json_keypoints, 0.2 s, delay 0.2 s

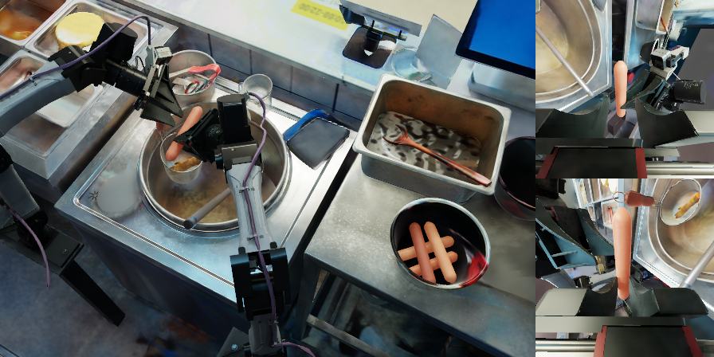R 295 36 295, 22 84 -49, 4 -51 -86, 20. L 336 80 315, 29 -81 -51, 9 -51 86, 49. Camera -178 -437 1218, 45 24 -86, 47 -88 0
{"right": {"points": [269.3, -65.2, 354.5, 294.3, 46.2, 312.4, 296.1, 25.5, 277.9]}, "left": {"points": [301.4, 177.5, 376.6, 339.1, 62.8, 344.6, 332.7, 98.2, 285.3]}}

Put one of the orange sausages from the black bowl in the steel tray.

{"right": {"points": [269.3, -65.1, 355.0, 294.9, 41.1, 304.3, 295.7, 30.8, 287.1]}, "left": {"points": [306.2, 159.5, 360.8, 339.8, 43.0, 330.2, 335.1, 78.4, 270.2]}}
